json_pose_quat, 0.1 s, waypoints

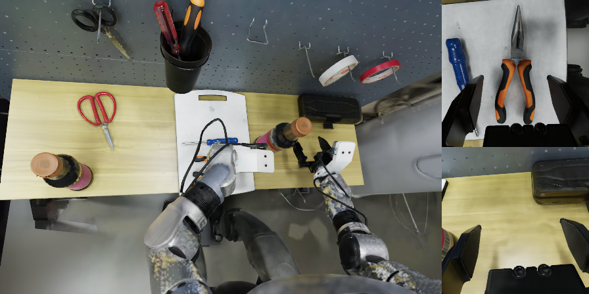R 316 -231 62, 89 10 -44, 9 -99 -5, 83. L 242 12 67, 5 -30 -95, -100 5 -6, 67. Camera 152 201 716, 21 -25 -95, -3 -97 25
{"right": {"position": [0.316, -0.231, 0.062], "rotation": [0.045, -0.848, -0.022, -0.527], "gripper": 0.083}, "left": {"position": [0.242, 0.012, 0.067], "rotation": [0.089, 0.678, -0.718, 0.128], "gripper": 0.067}}

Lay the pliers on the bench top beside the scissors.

{"left": {"position": [0.242, 0.007, 0.047], "rotation": [0.090, 0.677, -0.719, 0.130], "gripper": 0.066}}
